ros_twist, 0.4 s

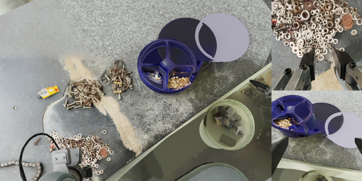R 295 -331 245, 77 20 -60, 25 -97 0, 100. L 314 286 70, 14 -9 -99, -38 -92 3, 26. Camera 217 141 1009, 25 -14 -96, -48 -88 0

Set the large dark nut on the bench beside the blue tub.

right_twist: {linear: {x: 0.000, y: 0.000, z: 0.000}, angular: {x: 0.00, y: 0.00, z: 0.00}}
right_gripper: {position: 0.100}
left_twist: {linear: {x: 0.000, y: 0.001, z: -0.032}, angular: {x: 0.06, y: 0.18, z: -0.02}}
left_gripper: {position: 0.025}
